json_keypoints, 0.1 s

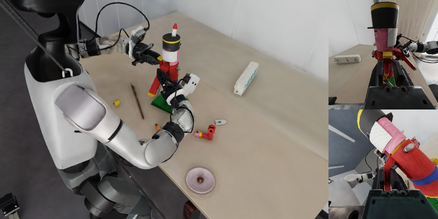R 290 9 166, 6 94 35, 68 22 -70, 11. L 319 62 173, 33 -94 -1, -94 -33 -4, 19. Camera -66 -547 624, 40 61 -69, 83 -56 0
{"right": {"points": [283.6, -103.0, 124.7, 279.6, 6.0, 177.1, 300.8, 12.8, 155.5]}, "left": {"points": [279.0, 175.5, 174.0, 300.5, 55.8, 172.0, 337.5, 68.8, 173.4]}}

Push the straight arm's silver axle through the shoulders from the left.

{"right": {"points": [283.7, -103.1, 124.7, 283.7, 7.0, 173.3, 297.4, 11.4, 159.4]}, "left": {"points": [279.0, 173.0, 173.3, 306.5, 55.4, 171.3, 331.7, 64.3, 172.2]}}
